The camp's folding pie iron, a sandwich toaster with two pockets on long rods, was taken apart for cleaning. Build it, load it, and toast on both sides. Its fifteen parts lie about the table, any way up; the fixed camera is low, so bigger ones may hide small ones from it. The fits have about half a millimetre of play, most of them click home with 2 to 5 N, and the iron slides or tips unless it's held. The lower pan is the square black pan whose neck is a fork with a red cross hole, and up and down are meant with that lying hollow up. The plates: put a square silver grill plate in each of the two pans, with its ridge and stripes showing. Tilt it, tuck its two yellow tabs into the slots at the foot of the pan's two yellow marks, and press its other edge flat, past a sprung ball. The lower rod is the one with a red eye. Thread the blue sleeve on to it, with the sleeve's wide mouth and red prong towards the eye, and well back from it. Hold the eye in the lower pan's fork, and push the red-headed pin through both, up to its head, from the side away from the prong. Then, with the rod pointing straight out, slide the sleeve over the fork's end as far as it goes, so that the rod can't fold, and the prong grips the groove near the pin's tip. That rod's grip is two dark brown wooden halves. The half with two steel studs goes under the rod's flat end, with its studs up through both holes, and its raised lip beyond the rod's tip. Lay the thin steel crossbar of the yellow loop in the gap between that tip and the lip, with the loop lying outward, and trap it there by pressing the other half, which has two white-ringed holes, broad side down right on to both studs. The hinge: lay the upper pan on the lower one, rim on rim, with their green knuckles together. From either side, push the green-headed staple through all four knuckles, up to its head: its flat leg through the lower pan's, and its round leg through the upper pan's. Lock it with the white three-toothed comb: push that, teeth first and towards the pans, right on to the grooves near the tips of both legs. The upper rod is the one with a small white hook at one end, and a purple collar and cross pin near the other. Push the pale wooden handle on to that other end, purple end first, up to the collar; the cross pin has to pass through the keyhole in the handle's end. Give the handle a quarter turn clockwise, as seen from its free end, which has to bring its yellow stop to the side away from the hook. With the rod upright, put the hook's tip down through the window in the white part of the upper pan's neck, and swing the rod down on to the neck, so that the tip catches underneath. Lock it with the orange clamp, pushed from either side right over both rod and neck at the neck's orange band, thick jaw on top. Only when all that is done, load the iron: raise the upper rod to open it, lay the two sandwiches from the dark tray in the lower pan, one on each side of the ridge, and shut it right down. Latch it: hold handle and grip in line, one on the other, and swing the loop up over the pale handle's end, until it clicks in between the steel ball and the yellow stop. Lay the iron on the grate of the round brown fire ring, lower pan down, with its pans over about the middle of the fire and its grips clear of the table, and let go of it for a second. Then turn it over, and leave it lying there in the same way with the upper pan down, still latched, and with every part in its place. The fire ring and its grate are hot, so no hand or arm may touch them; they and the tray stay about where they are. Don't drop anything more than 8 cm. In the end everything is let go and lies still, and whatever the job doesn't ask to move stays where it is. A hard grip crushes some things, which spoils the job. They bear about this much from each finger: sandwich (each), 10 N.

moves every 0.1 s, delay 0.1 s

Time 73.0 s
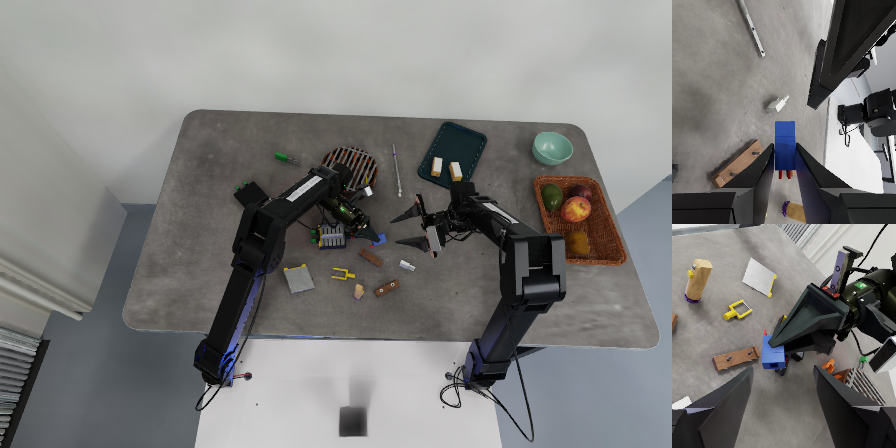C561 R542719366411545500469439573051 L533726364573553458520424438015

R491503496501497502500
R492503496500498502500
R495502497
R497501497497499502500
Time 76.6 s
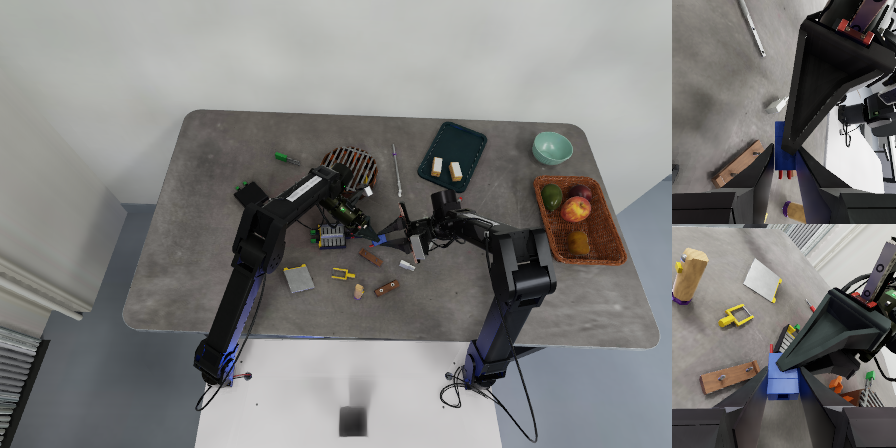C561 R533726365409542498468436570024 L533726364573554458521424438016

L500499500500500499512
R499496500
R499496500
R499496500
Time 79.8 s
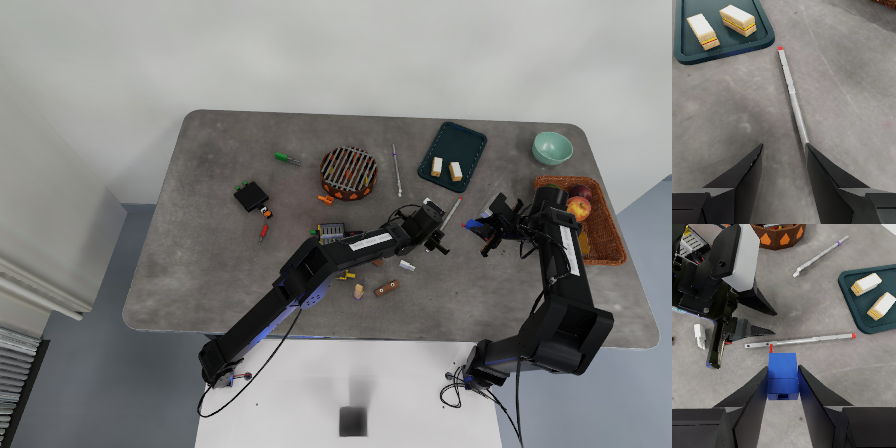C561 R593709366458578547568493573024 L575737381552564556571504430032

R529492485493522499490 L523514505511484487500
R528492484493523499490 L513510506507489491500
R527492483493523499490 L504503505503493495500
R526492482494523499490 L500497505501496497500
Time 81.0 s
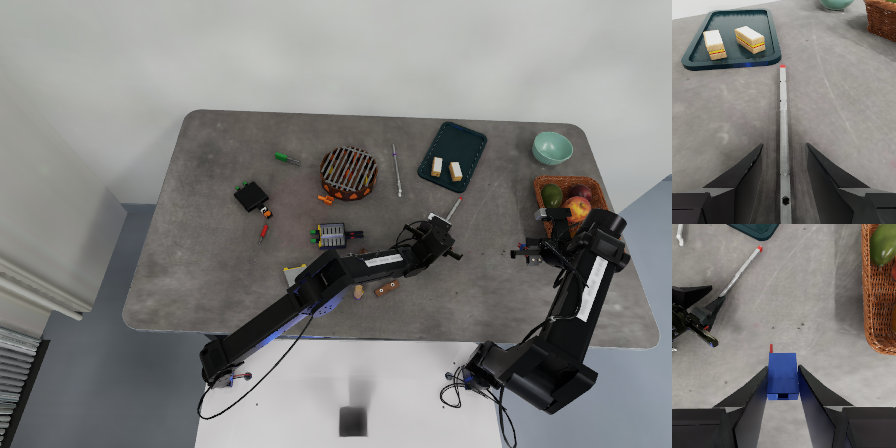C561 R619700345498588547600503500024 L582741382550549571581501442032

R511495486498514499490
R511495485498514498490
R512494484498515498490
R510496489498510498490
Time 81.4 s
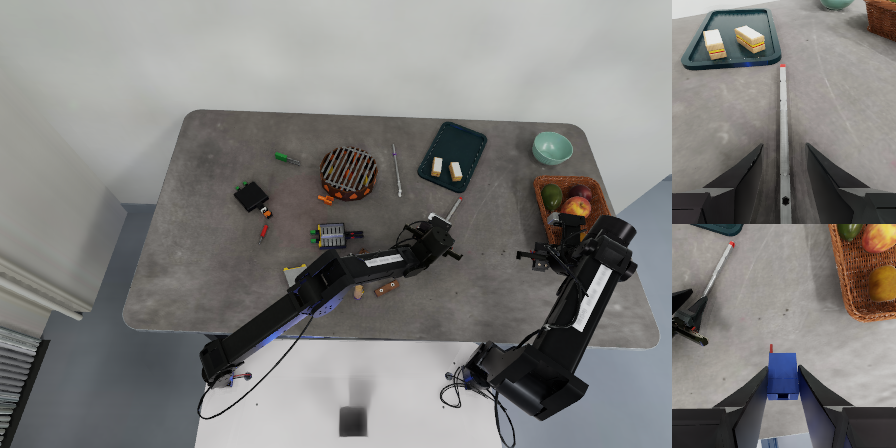C561 R622698339506590544598503482024 L582741382550549571581501442032

R508497491499509498490
R507497491499508498490
R508496491499508498490
R507497491499508498490
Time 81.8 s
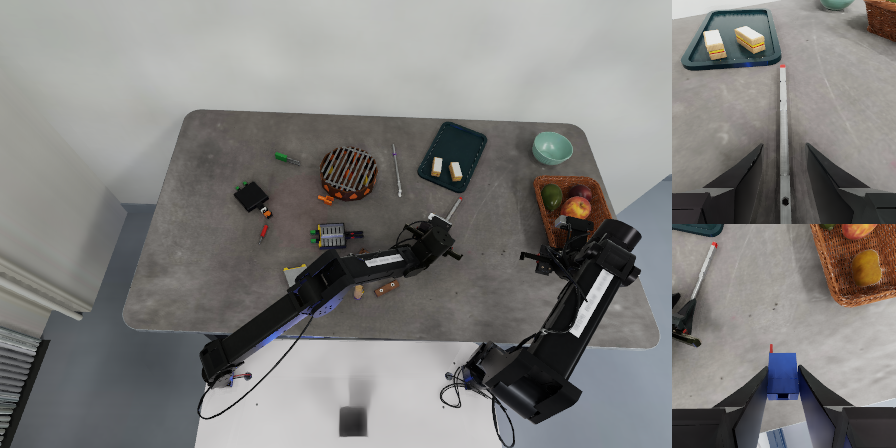C561 R624697336510590542596502472024 L582741382550549571581501442032

R507496492499508498490
R507497492499508498490
R508497493499507498490
R506497495500505498490
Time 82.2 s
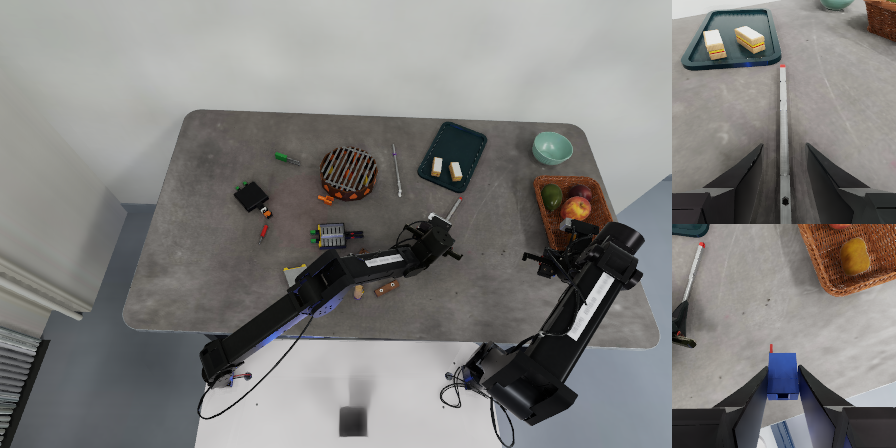C561 R625696333513591540594502465024 L582741382550549571581501442032

R505498498500503498490
R504498499
R504499499
R505499499
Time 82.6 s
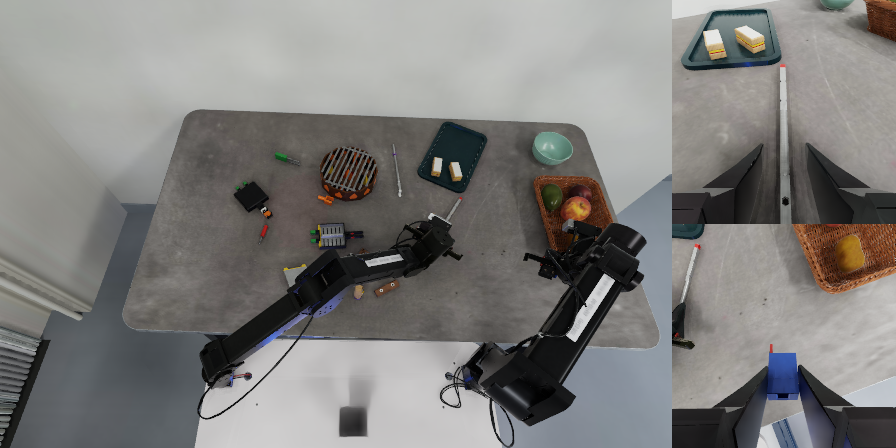C561 R625696332514591540593502463024 L582741382550549571581501442032

R505499499
R504499500
R502499500
hold
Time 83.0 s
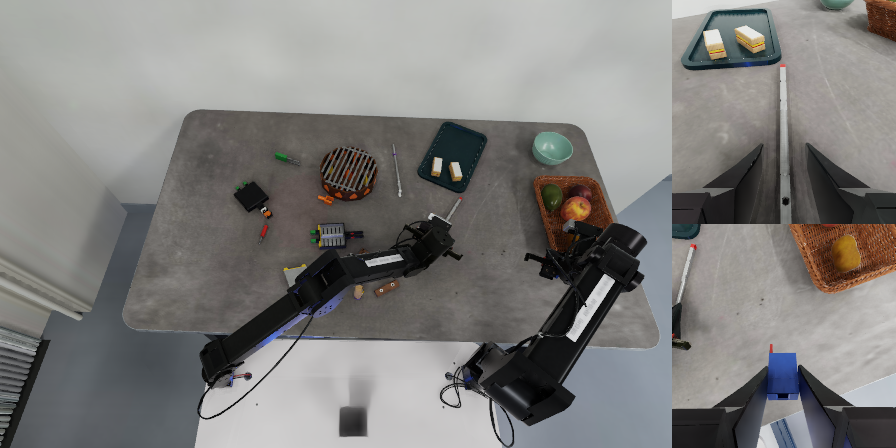C561 R626696332516591540592501462024 L582741382550549571581501442032

hold
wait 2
L503503504
L505505507
L505507508
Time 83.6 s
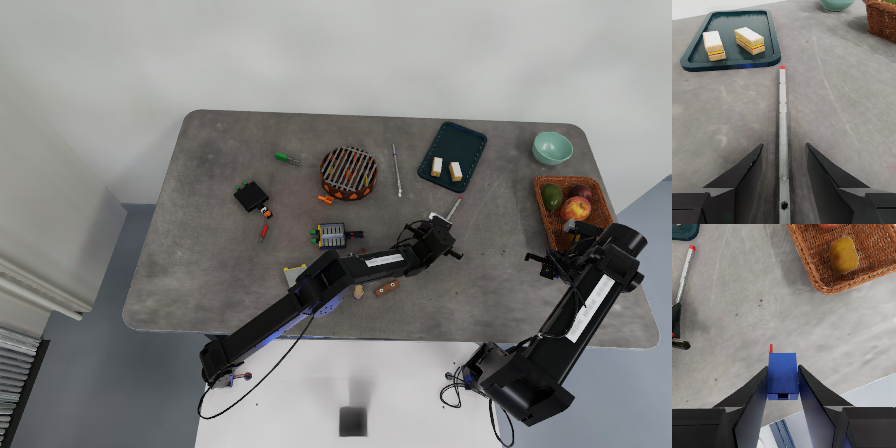C561 R626696332516590540592500462024 L583741383550549571582501442032

L504507506500500501500
L505505505
L505504504
L504504504
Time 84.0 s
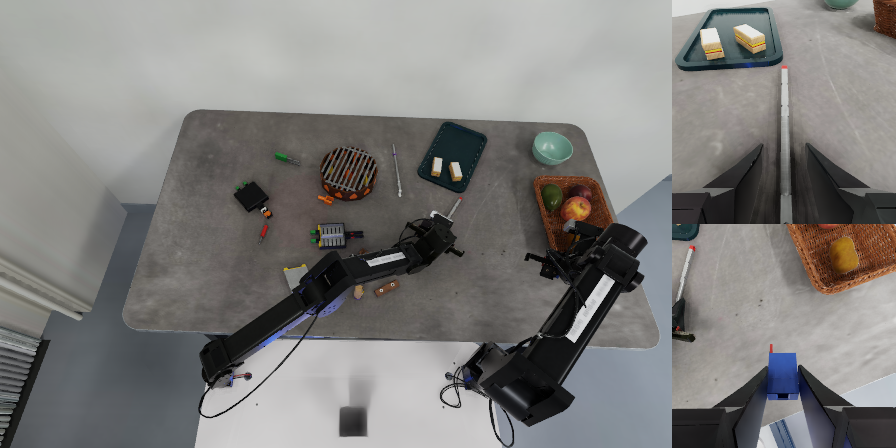C561 R626696332516590540592500462024 L585744386549549572582501443032

L504505504
L503504503
L502503501500501501467
L501501499500501501467
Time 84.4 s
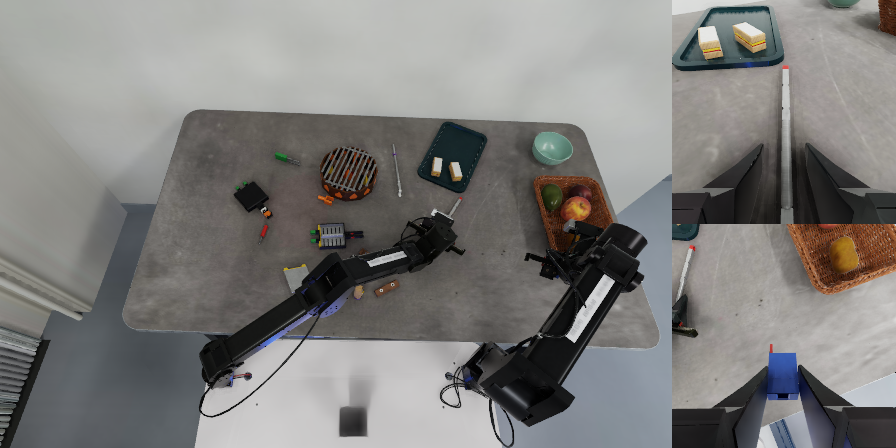C561 R626696332516590540592500462024 L586745388549549572582501443026

L501500499500501501480
L501500499500501501493
L501500499500501501493
L501501499500501500493
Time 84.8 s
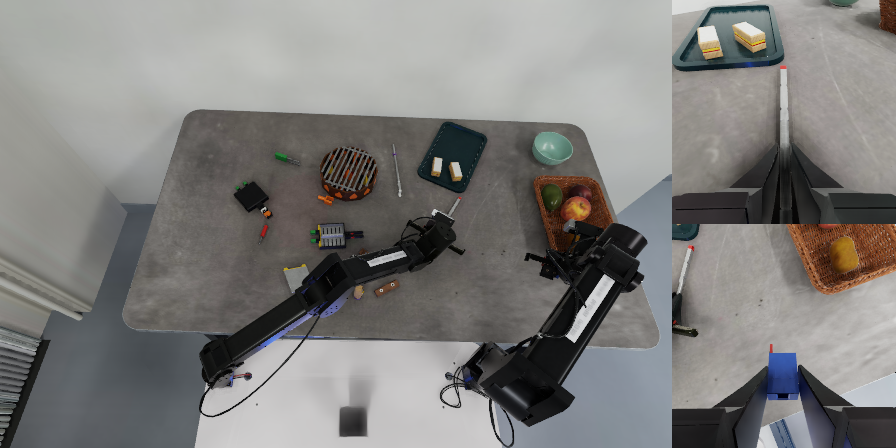C561 R626696332516590540592500462024 L586745388549550572582502443007

hold
hold
hold
hold
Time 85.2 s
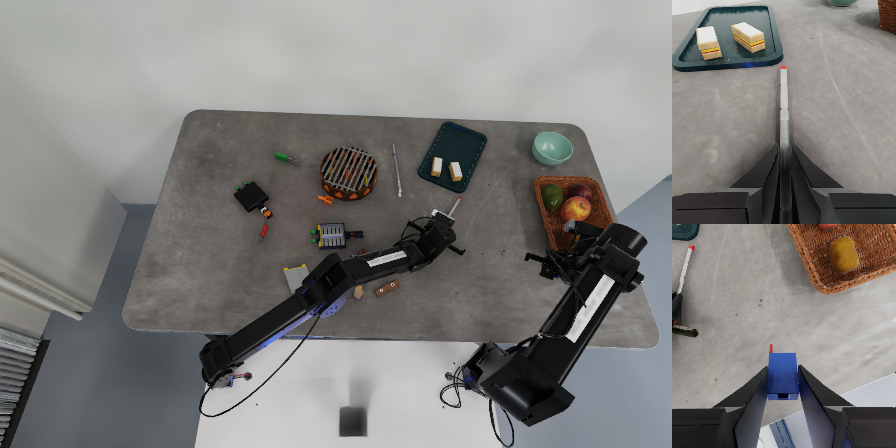C561 R626696332516590540592500462024 L586745388549549572582502443007

hold
L499486497499498496493
L498472495497496491493
L497465493495495485493
L498461492495493480493
L497464492495493477493
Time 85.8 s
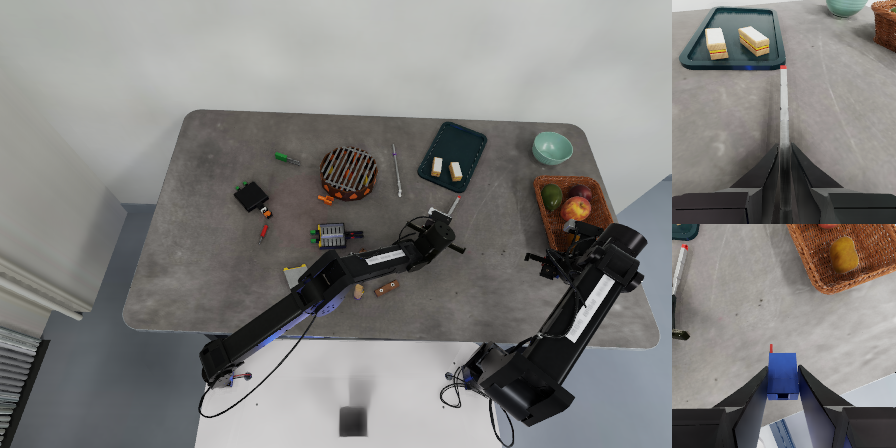C561 R626696332516590540592500462024 L584739386551548571584492446007

L495468490494492477493
L493469490494493477493
L492468490494493477493
R501500516503502499490 L492470491495494479493
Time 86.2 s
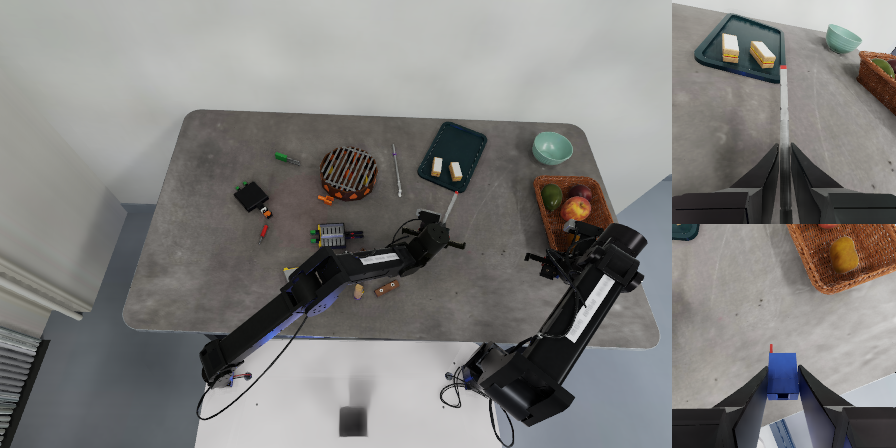C561 R626696332516590540592500462024 L581732382555542572583468455007

R502500531506504499490 L492473491495495481493
R503500541509505499490 L492475491495496483493
R503500526507504499490 L496480495497497488493
R499498526507504499490 L495480495498497488493
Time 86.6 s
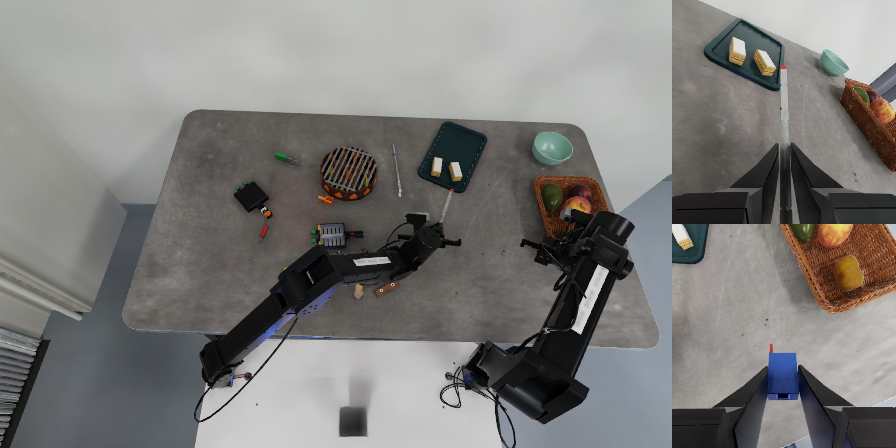C561 R627696342518587545591502459024 L578726378558536573578449463007

R495498532509505500490 L492481492497497487493
R493498540511505501490 L490478491496497485493
R497498526507505501490 L495479495498498488493
R495496525508504501490 L494480494498497488493
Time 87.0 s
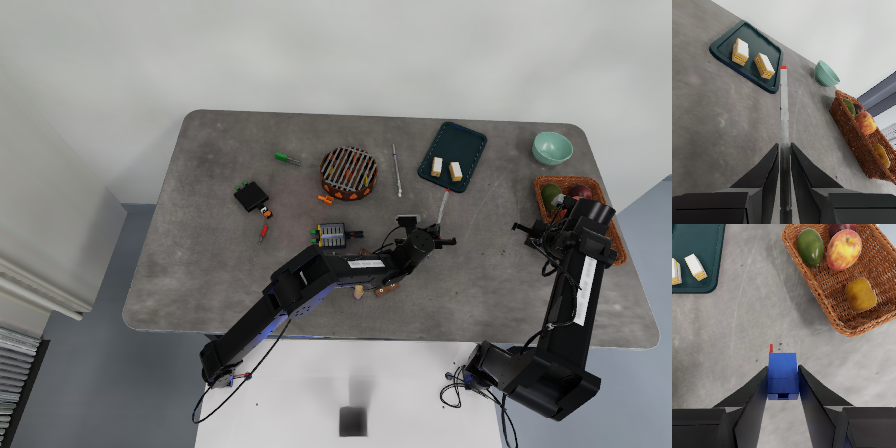C561 R624696353520583553589507455024 L574722376560532573572438468007

R490496530509504502490 L491482491496497487493
R486496538512504503490 L488479490495497485493
R492497525508504502490 L493480495498498488493
R490496523508504503490 L492481494498498488493
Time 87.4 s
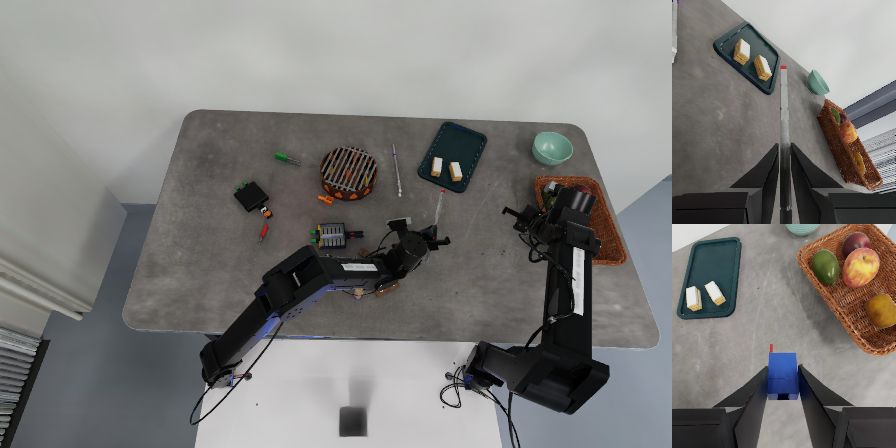C561 R620696363520577560587514453024 L571719372562528573564428473007

R484496527509504504490 L488483491496498487493
R478496534512503506490 L486479490495497485493
R488496523508503504490 L492480494498498488493
R486496521508503505490 L491482493497498488493
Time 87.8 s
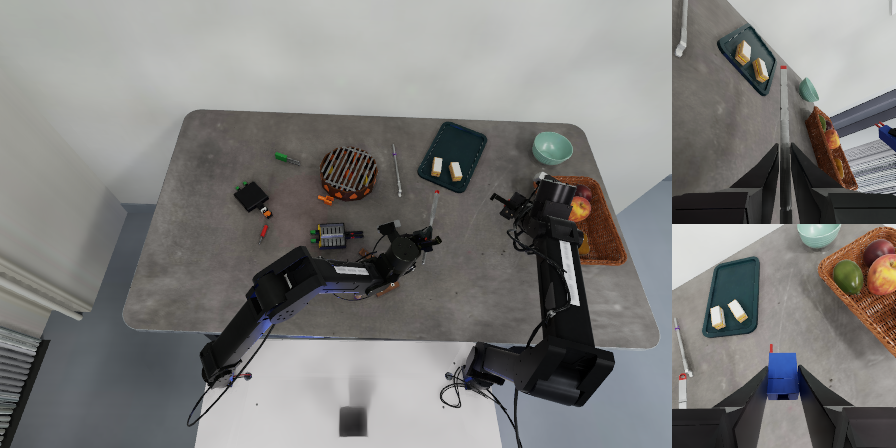C561 R614695373517572568585524453024 L567716369564524573555419479007

R480497524510503506490 L487484490496498487493
R473497530512503507490 L484481488495498485493
R484498520508503505490 L491481493498499489493
R483499518508503506490 L490482493497499489493
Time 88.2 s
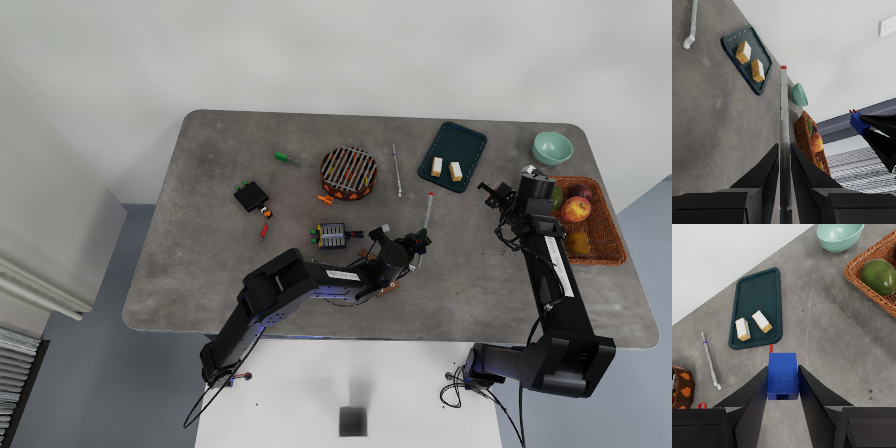C561 R606695381514565575581536454024 L562713366565520573544412485007

R477501520509502507490 L486484490496499487493
R469503524511502509490 L482482488495498485493
R481500516508502506490 L490483492497499489493
R481500514508502507490 L488483492497499488493
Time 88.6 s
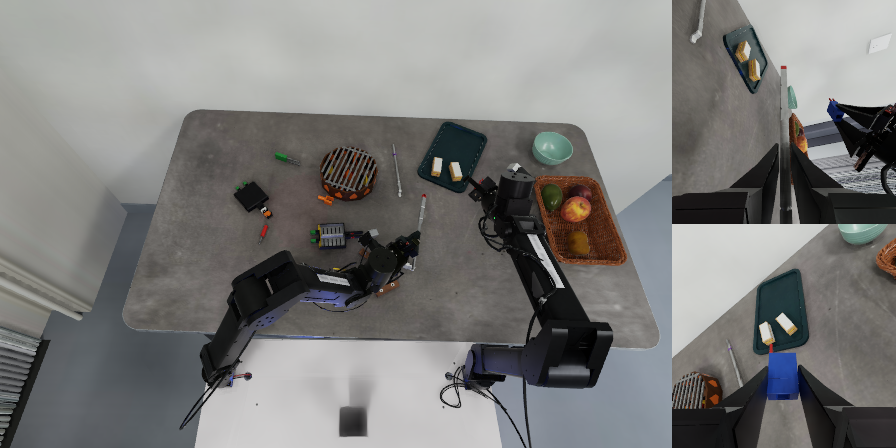C561 R597696388509559580577547457024 L557710362566516573533406490007

R474502514509502509490 L483485490496499487493
R467505516509501511490 L481483488495499485493
R466504514510501512490 L480481487495499484493
R466503511510501513490 L478482485494500483493
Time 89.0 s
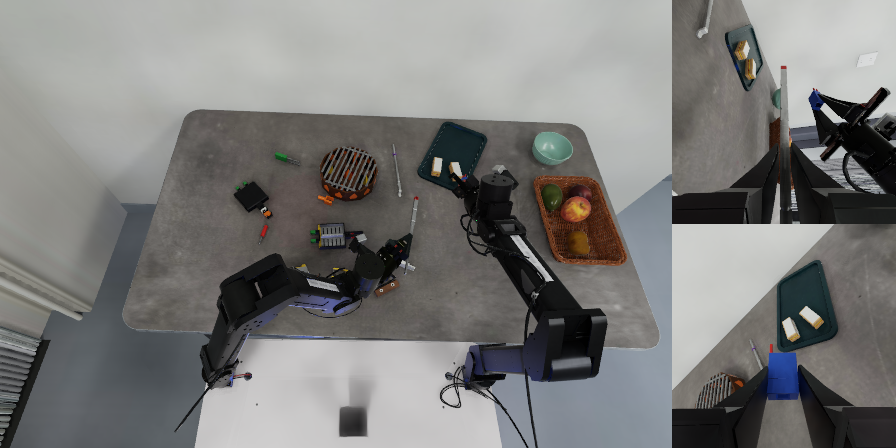C561 R586699392503552586570560461024 L551708359567511573520402496007

R468502509509501512490 L480483487495500484493
R468501507509501513490 L479483487494500484493
R466502504509501514490 L476483486494500483493
R470502502508500513490 L479484488495500485493
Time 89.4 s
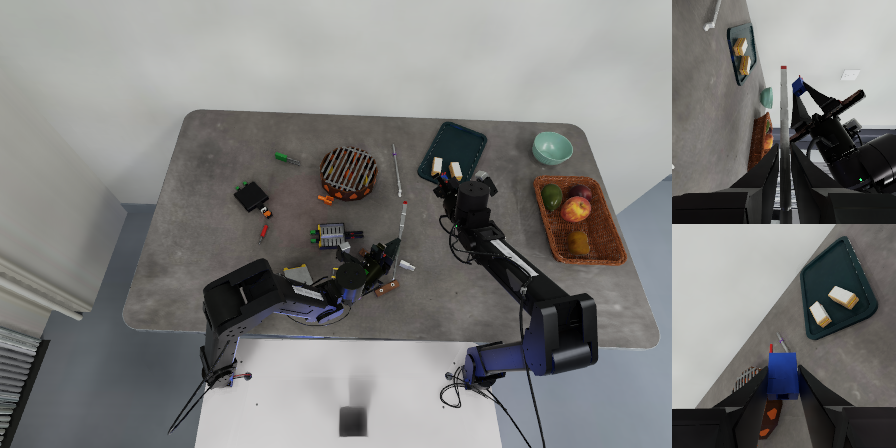C561 R573701394496542590559574468024 L542705354568506573503400504007

R469501500507500514490 L482485494495501485493
R467500498507500515490 L481486497495501485493
R471500497506499513490 L484488499496500487493
R474500495506499513490 L491489500498500492493
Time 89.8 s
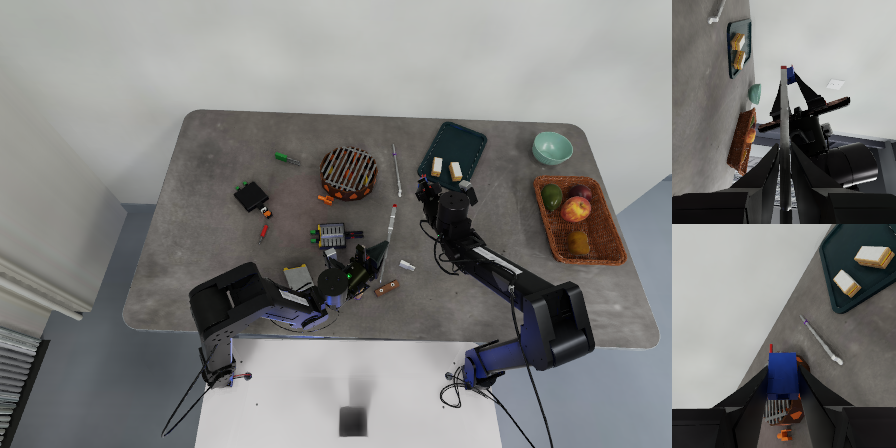C561 R561702393487534593546585475024 L535702351569500572488401512007

R475500494506499513490 L497490500500500495493
R475500493505499513490 L498492500
R485498496503500509490 L499493500
R489498496502500507490 L499494500
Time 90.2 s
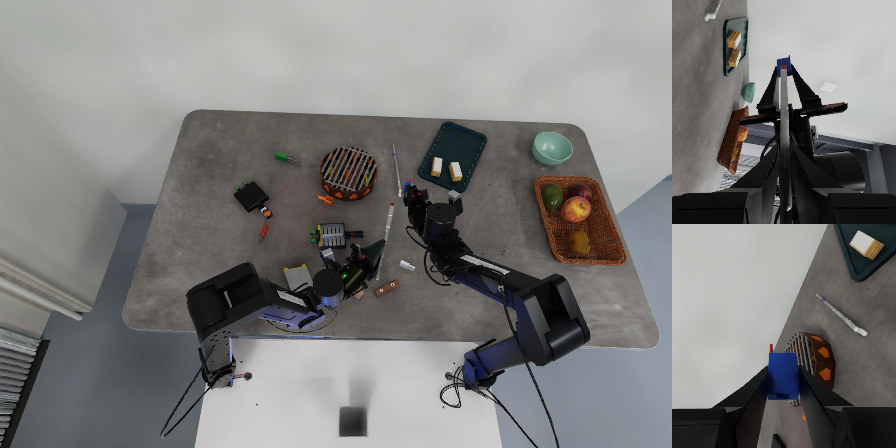C561 R551703391480525595531593482024 L534701351569498572483402513007

R489500495502500506490 L499495500
R489501494502499506490 L499495500
R491501496502499505490 L499496500
R493500497502500505490 L500498500
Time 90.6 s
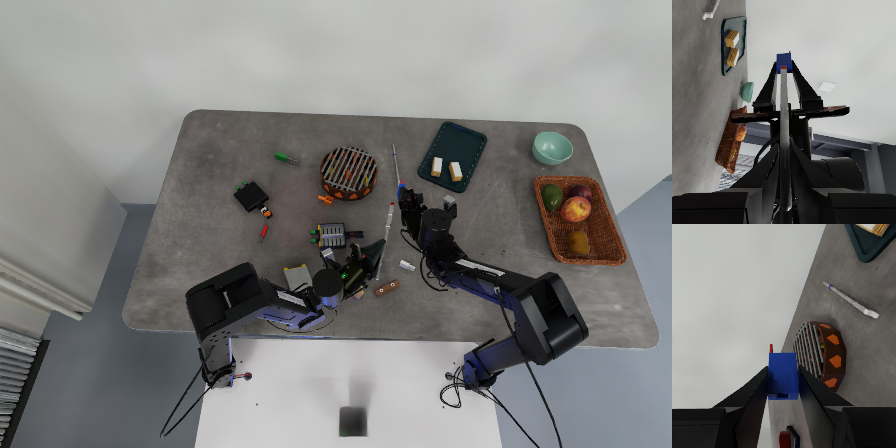C561 R547703389477522595525595484024 L534700351569497572483402513007

R492500497501500504490
R493500497501500504490
R493501497501500503490
R495502497501500502490
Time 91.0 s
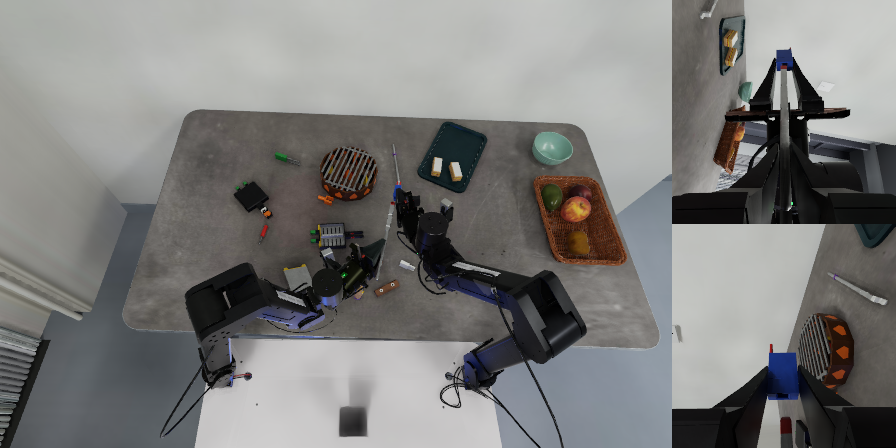C561 R545703388475519595520597485024 L534700351569496572482402512007

R497501499
hold
hold
hold
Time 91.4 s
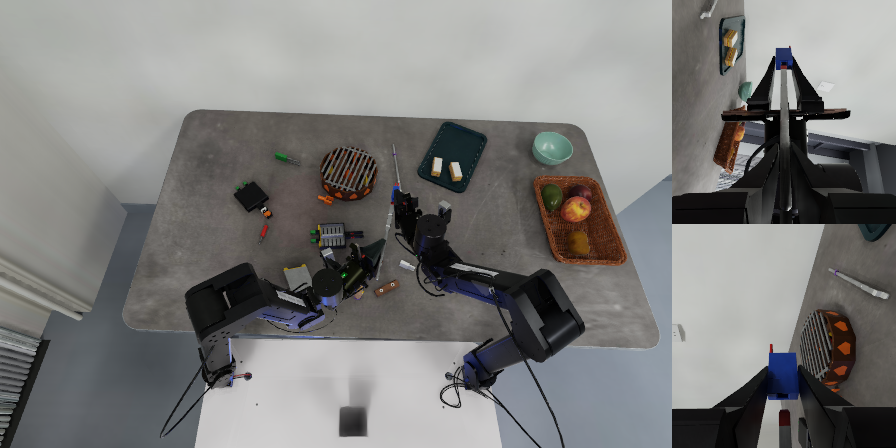C561 R544703387475519595518597486024 L534700351569496572482402512007

L500498502499501500493
L500497504498502499493
L500498505
L501501504
L502501504
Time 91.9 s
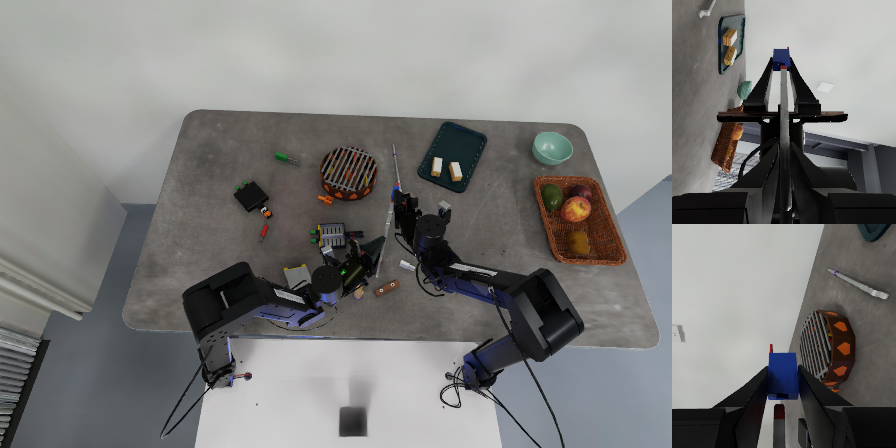C561 R544703387475519595518597486024 L534699352570497572481403514007

L502502504
L501503505
L501504505
L501503505
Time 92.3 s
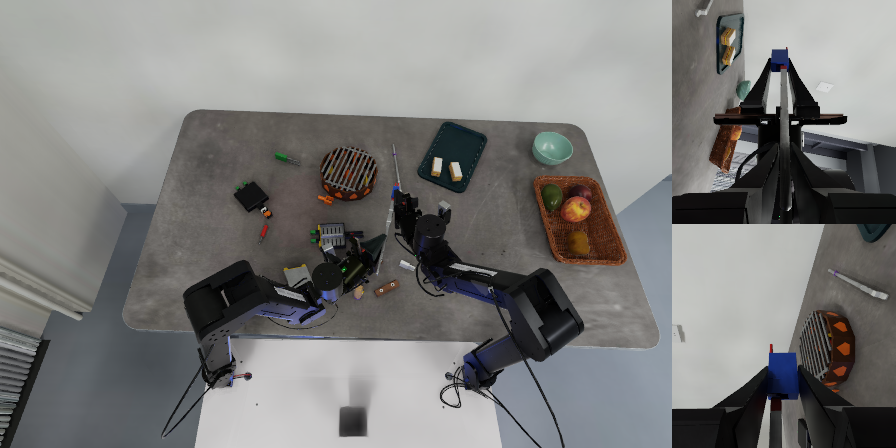C561 R544703387476519595518597486024 L534698354570496571481403514007

L501503505
R498499499 L500503504
R497500499 L500503503
R497500498 L500503503
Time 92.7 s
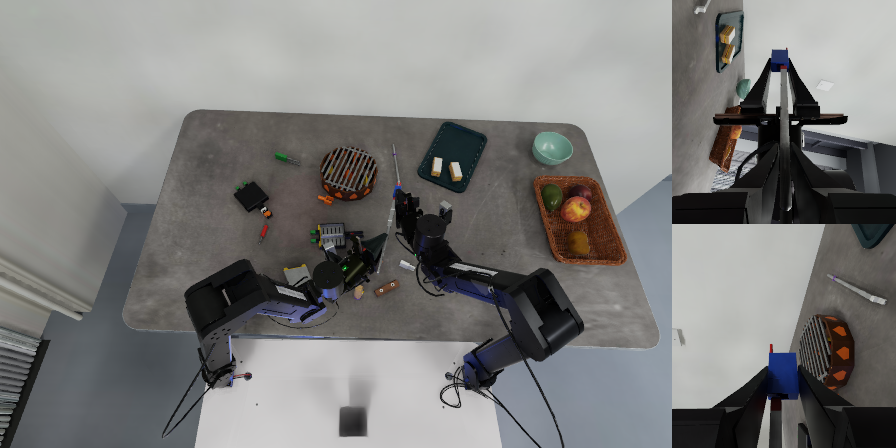C561 R545703388478518596518597486024 L535698354571496571481403514007

R497500498 L500504503
R497500499 L500503503
R496500498 L499503503
R496500498 L499503502
R496500498 L499503502
R496500498 L499503502
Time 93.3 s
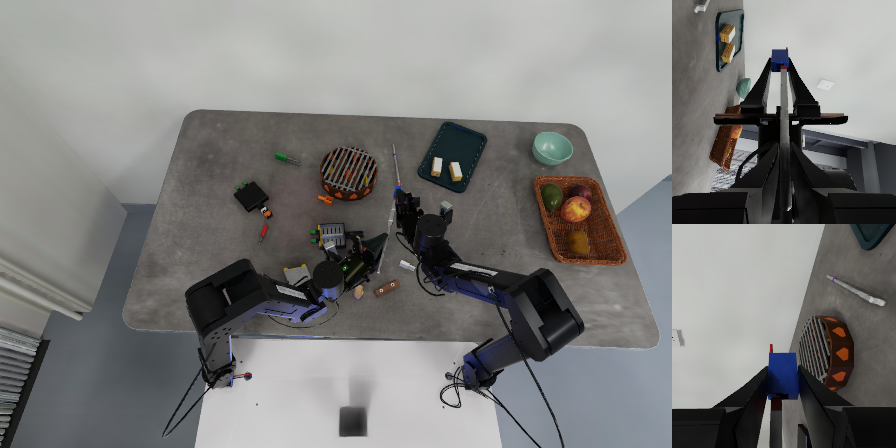C561 R545703388478519596518597485024 L535699354571496570481403514007

R496500499 L499502502
R496499499 L499502502
R496499499 L499502502
R496499499 L499502502
R496499499 L499502502
R496499499 L499502502
R496499499 L498502502
R496499499 L498501499
R496499499 L498500496
R496499499 L498501494500500500493
R498499499 L498502493
L497501492499501499493
R506500502500503500490 L498500490
